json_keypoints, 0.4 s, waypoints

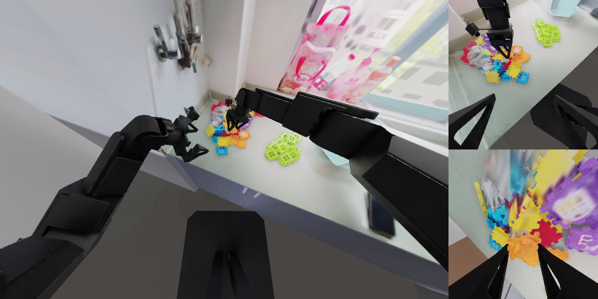R 623 -22 49, -20 28 -94, 50 -79 -34, 48. L 470 108 163, 34 -63 -70, -89 -47 -1, 99. Base. Camera 218 23 531, 51 0 -86, 1 -100 1
{"right": {"points": [646.4, -55.6, 161.3, 605.8, 4.9, 60.1, 640.1, -49.1, 36.9]}, "left": {"points": [429.9, 183.9, 246.7, 417.7, 80.6, 162.3, 523.0, 136.0, 163.1]}, "base": [0.0, 0.0, 0.000]}

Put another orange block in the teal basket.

{"right": {"points": [635.1, -141.2, 203.9, 608.5, -81.1, 98.7, 638.1, -132.9, 80.2]}, "left": {"points": [429.8, 184.0, 246.5, 417.6, 80.6, 162.2, 523.0, 135.8, 163.2]}, "base": [0.0, 0.0, 0.003]}
